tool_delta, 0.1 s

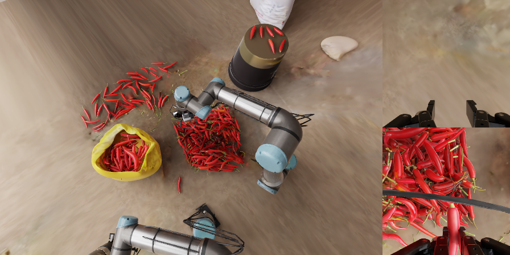R -44 1133 440, 0 100 0, -97 0 -26, 16. L -374 1111 -263, 0 100 0, -4 0 -100, 49. Camera 1328, 0 95 31, 100 0 0

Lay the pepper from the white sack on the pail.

R410429465500500496501 L500500500500500500501
